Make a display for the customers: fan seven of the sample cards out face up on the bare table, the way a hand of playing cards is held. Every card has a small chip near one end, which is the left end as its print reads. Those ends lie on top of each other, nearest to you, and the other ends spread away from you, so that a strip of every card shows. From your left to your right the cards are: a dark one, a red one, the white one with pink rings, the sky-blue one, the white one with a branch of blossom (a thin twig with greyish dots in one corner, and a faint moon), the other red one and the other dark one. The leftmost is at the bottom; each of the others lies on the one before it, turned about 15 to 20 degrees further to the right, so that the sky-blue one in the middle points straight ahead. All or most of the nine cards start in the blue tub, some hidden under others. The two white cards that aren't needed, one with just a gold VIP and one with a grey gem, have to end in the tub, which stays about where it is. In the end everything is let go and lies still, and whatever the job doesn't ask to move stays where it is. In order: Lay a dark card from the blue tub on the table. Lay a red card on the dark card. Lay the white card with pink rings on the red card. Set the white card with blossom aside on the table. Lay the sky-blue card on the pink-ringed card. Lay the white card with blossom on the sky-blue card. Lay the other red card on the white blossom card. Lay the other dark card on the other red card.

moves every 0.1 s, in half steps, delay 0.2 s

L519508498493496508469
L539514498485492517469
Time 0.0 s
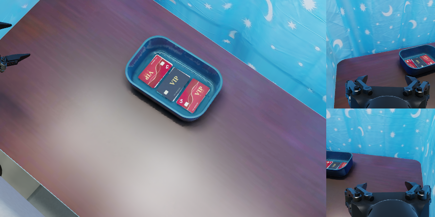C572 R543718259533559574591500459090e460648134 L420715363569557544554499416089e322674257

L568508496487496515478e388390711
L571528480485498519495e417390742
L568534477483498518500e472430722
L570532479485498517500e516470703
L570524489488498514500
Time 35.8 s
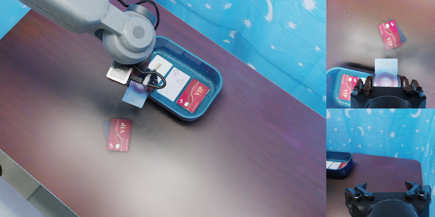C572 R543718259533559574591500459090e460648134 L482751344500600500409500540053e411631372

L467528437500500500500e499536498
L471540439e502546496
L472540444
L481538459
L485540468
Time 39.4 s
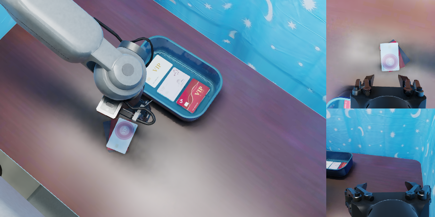C572 R543718259533559574591500459090e460648134 L480754331500600500411500545059e412639371

L550486552502504499500
L554492554
L553494552502502499500
L553496552502504499500e519514492
L553498552500506500500e521518491
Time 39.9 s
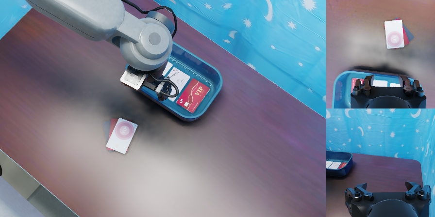C572 R543718259533559574591500459090e460648134 L491751344499600500413499549059e416638370

L543502543
L535508536502502499500
L529514528
L523516520500504500500
L518514517
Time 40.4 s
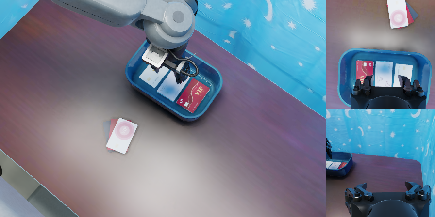C572 R543718259533559574591500459090e460648134 L502752355500600500415500553059e421640368

L510508510
L505510504e499518498
L503512498500504500500e498520497
L502514496
L503510500
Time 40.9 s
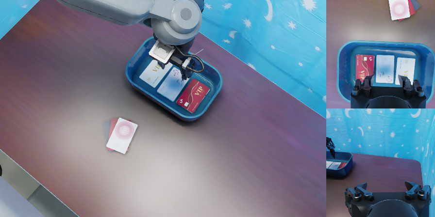C572 R543718259533559574591500459090e460648134 L505755358500600501416499554059e424643366

L504510499
L505512496499504498500
L503512498
L500506497
hold
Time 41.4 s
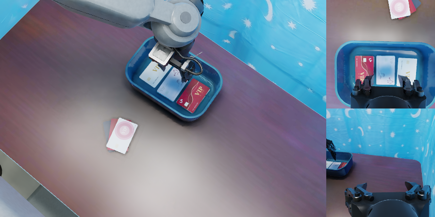C572 R543718259533559574591500459090e460648134 L505759358500600500417500556059e424645366

hold
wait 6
L500518500
L500534500
L497538500
L497532502
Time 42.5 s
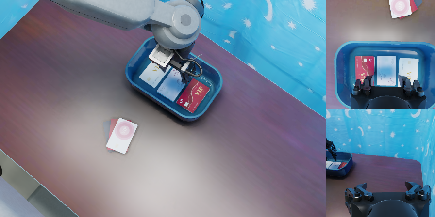C572 R543718259533559574591500459090e460648134 L505761357501600500418501557059e424647365

L500524503
L498522504
L500518503e498524494
L500516503e496524495
L497514500
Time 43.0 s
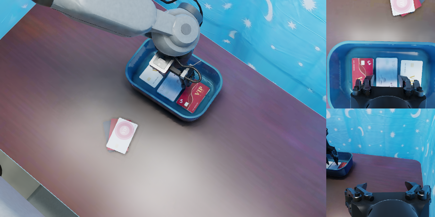C572 R543718259533559574591500459090e460648134 L505767357500600500418500557059e426650364

L498512504
L500508503
L500508503
L500506503
L500506503
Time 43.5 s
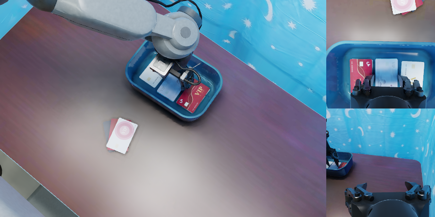C572 R543718259533559574591500459090e460648134 L505770357500600500417500556059e426654363

L500504503
hold
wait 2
L498502501501500502495
L500500500501500502495
L500500500500500500494
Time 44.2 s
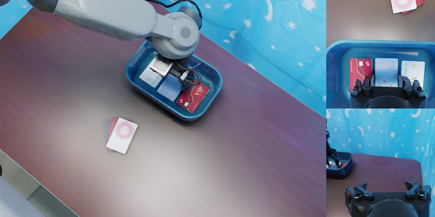C572 R543718259533559574591500459090e460648134 L505771357500600500417500556059e426654363

L498500501500500500494
L498500501500500500494
L498500501500500500494
L498500501500500500495
L498500501500500500507
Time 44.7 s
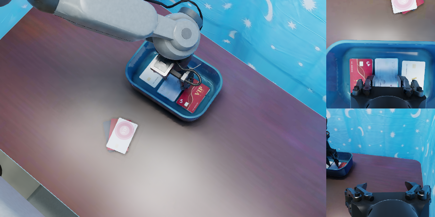C572 R543718259533559574591500459090e460648134 L505771357500600500418500557053e426654362

L500480500
L500458500
L506428501502506499500
L507412499500510497500
L508416497499524498500e481464518
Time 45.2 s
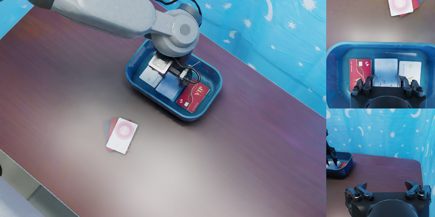C572 R543718259533559574591500459090e460648134 L504768357499600500417499556053e425652363

L507426499500534500500e485468514
L506458498500522497500
L506482501500506497500
hold
L503498498
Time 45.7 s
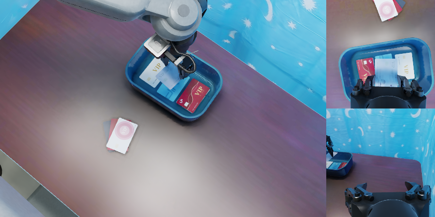C572 R543718259533559574591500459090e460648134 L505751358500600501429500571053e421644367

L503498498
L503498498
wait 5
L500498480
L498500458500504500500
L497500431500506500500
L496502422
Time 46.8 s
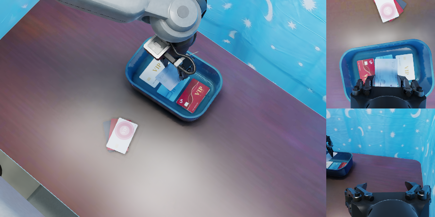C572 R543718259533559574591500459090e460648134 L505751355500600500429500570053e421644367

L492504421498504501500
L490504422498506501500
L490504422
L492504418
L492504448
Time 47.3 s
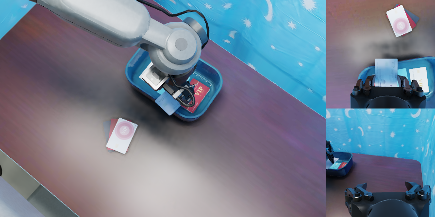C572 R543718259533559574591500459090e460648134 L505750338501600501431500572053e424645366

L492504448498504501500
L492506438
L491506416498506501500
L490506447
L493522458
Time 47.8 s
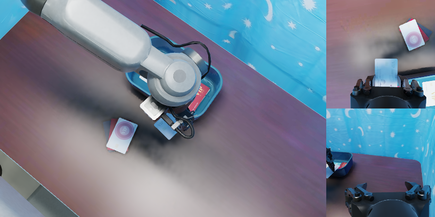C572 R543718259533559574591500459090e460648134 L504750323501600501432500573053e429648363

L493540452
L490546442498504501500
L493554465
L496556488500502500500
L495554496
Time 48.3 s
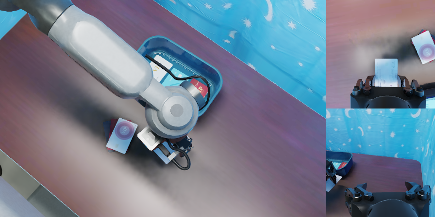C572 R543718259533559574591500459090e460648134 L503757311501600500434500575053e433653359

L496532495
L498526497498502501500e494530492
L499526498e491532492
L494528499
L496522501
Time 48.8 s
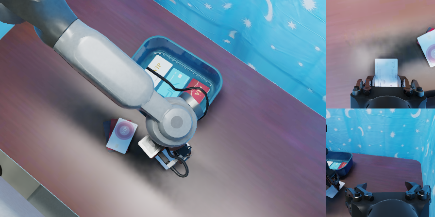C572 R543718259533559574591500459090e460648134 L503766310501600500435500576053e434659356

L497518500
L496514498
L499512498e492522493
L499514498e491526492
L495516496
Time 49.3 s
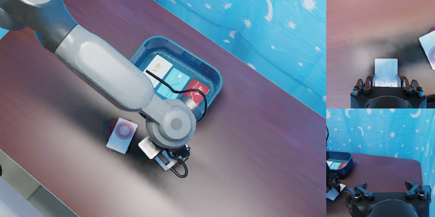C572 R543718259533559574591500459090e460648134 L503770310500600500435500576053e433662355

L496514501
L497510502
L497506500500500500514
L496504498501502502506
L496504498
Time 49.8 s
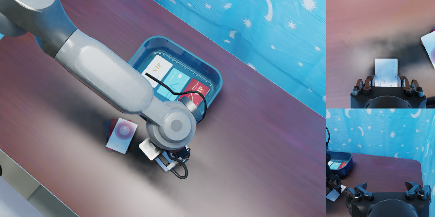C572 R543718259533559574591500459090e460648134 L503773310500600500435500576054e432665354

L496504498e496510498
L497504500e493510498
hold
hold
hold
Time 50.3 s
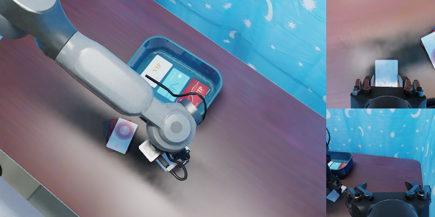C572 R543718259533559574591500459090e460648134 L503773309500600500435500576059e432666354

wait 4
L500480500
L500458500
L504424502499496498500
L505404504500492497500
L509408534500492497500
L507422558499494498500
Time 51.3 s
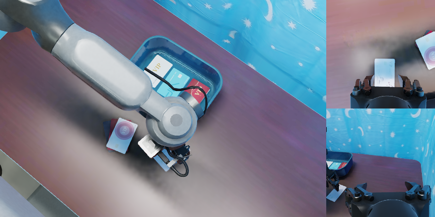C572 R543718259533559574591500459090e460648134 L502763310499600500433499574059e431662356

L507456581500492497500
L508482575500492497500e481458525
L504496570500492500500e488462517
L504494578503494500500
L505498575500494500500
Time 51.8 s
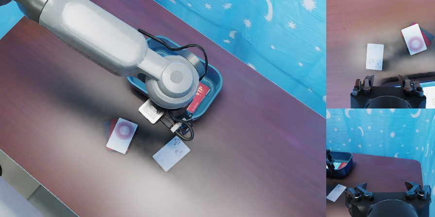C572 R543718259533559574591500459090e460648134 L503751325500600500429500570059e425653363

L505500572500492500500
L506500576502492499500
L508498575502492499500
L507498571500492500500
L507508555499492498500
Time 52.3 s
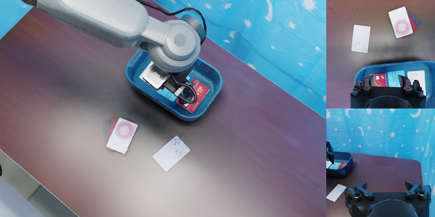C572 R543718259533559574591500459090e460648134 L504751341500600500425500567059e422649366

L506516544500492497500e501492502
L501518534e504494499
L499514528501496502500
L504506515
L504510505
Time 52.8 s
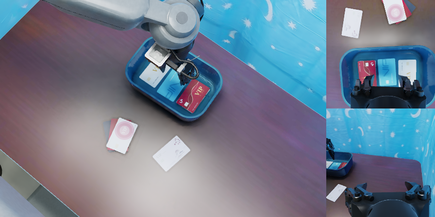C572 R543718259533559574591500459090e460648134 L504754356500600500421500562059e421648366

L502516496500498500500
L500518497
L502516496499498498500
L502514499
L502514499500498500500
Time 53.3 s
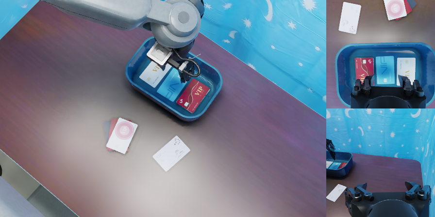C572 R543718259533559574591500459090e460648134 L505757357500600501420500560059e421650366

L500512500
L500508497500498500500
L502504496
L502502496
L502502496
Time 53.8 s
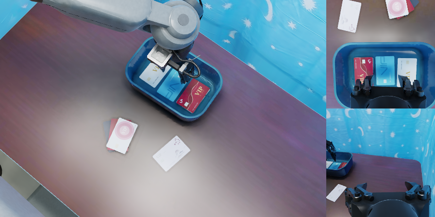C572 R543718259533559574591500459090e460648134 L505759358500600501419500559059e422651365

L502502496
L502502496
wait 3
L500520500
L500534500
L497536500498498501500
L498528501
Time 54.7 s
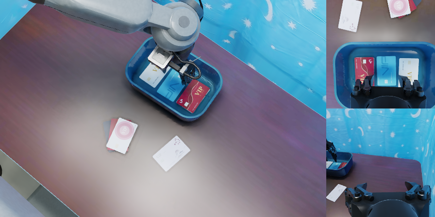C572 R543718259533559574591500459090e460648134 L505762357501600501419500558059e422652365

L500522503
L498520501
L500516500501498502500
L500514503
L500512503
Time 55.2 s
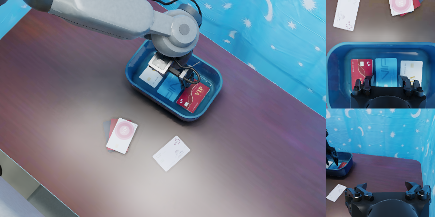C572 R543718259533559574591500459090e460648134 L505768357500600500418500557059e423656363

L500512503
L500510500e495514496
L500506500e495514496
L498504501
L498502504
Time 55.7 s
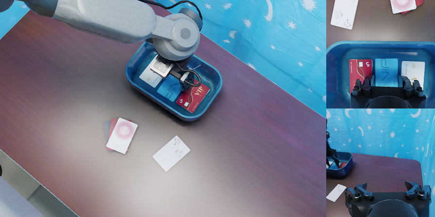C572 R543718259533559574591500459090e460648134 L505771357500600500418500557059e424658362

hold
hold
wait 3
L500498503500498500495
L500500503500498500495
L500500500500500500494
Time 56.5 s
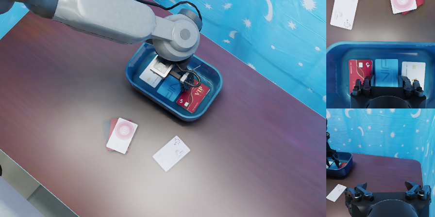C572 R543718259533559574591500459090e460648134 L505772357500600500418500557059e424659362

L500500500500500500494
L500500500500500500494
L500500500500500500495
L500500500500500500495
L500486500500500500507
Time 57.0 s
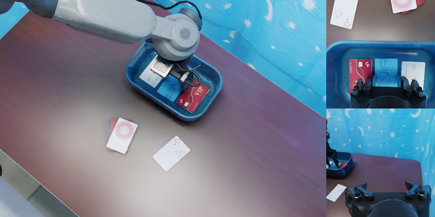C572 R543718259533559574591500459090e460648134 L505772357500600500418500557053e424659362

L500472500
L503448500
L506434501
L507430499500492497500
L506432498500484497500
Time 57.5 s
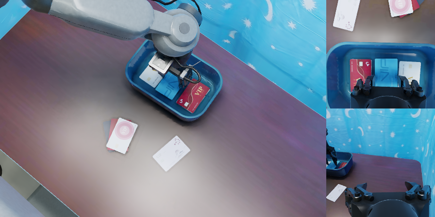C572 R543718259533559574591500459090e460648134 L504766357499600500417499556053e422656363

L504440499500478500500
L504446499500474500500
L506468501500484497500
L504488499
hold
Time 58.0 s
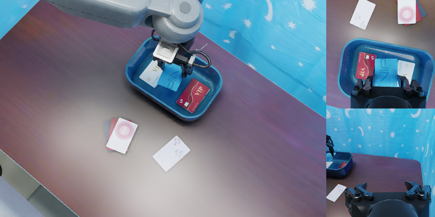C572 R543718259533559574591500459090e460648134 L505752357499600500409499541053e420651366

hold
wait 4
L488498484500484500500
L474498470500470500500
L458502449498470501500
L451504440498474501500
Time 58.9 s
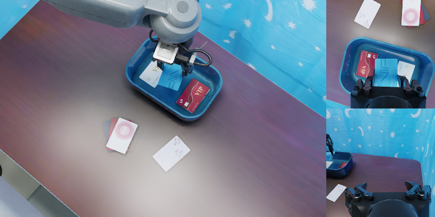C572 R543718259533559574591500459090e460648134 L504750356501600501405500532053e418650367

L453502443498480501500e479490509
L453502443498480501500e482486509
L451500447500478500500
L450502442498478501500
L449512438498478501500
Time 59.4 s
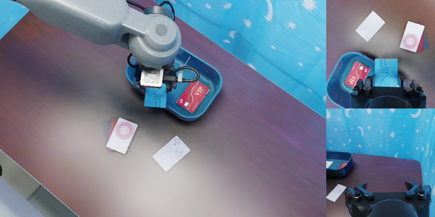C572 R543718259533559574591500459090e460648134 L493750343500600501400500508053e412650368

L449518438498478501500
L452520444498480501500e484512499
L456530450498476501500e485520497
L458540452498470501500
L467532465497480502500
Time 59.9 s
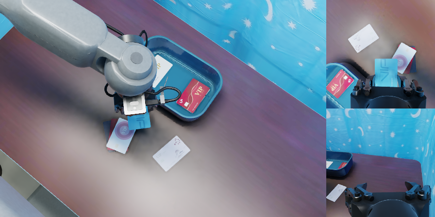C572 R543718259533559574591500459090e460648134 L481754330501600501401501486053e406656368

L473532462493478501500
L484530477499470498500
L477532467494474502500
L487524477489480496500
L498510494494486495500
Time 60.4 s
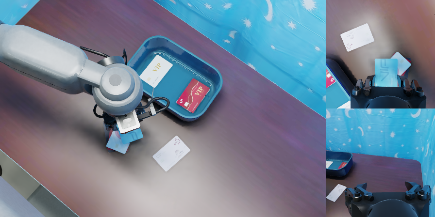C572 R543718259533559574591500459090e460648134 L475762324500600501406501465053e394682355

L491508492496494501500
hold
hold
hold
L499500498500542500500
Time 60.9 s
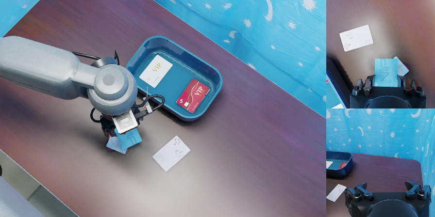C572 R543718259533559574591500459090e460648134 L474764322503600498409502458053e389689350

L499500498502584499500
L500500503503556498500
L498500501502512499500e505484514
Le503490508
hold
hold
